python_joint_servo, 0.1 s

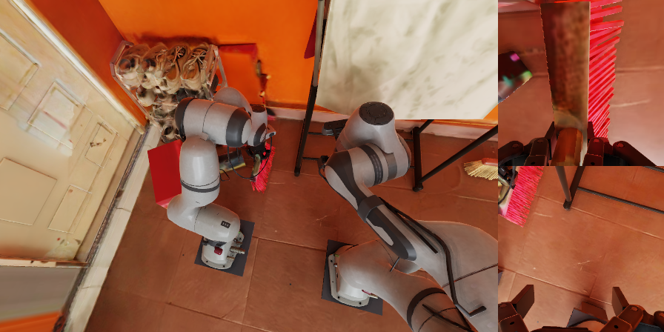R joints 31 -50 -2 -155 -2 110 9, 276 -130 526, 8 3 -100, 34 -94 0, 88. L joints -7 30 -1 -135 -1 149 -6, 419 220 149, -25 1 -97, -2 -100 0, 35. Camera -106 -2 1326, 37 20 -91, 24 -96 -12
right.servo_j([0.543, -0.867, -0.036, -2.707, -0.030, 1.921, 0.160])
right.gripper.move(0.088)
left.servo_j([-0.120, 0.517, -0.012, -2.353, -0.020, 2.608, -0.108])
left.gripper.move(0.035)

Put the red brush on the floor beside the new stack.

left.servo_j([-0.116, 0.462, -0.003, -2.479, 0.000, 2.685, -0.072])
left.gripper.move(0.000)
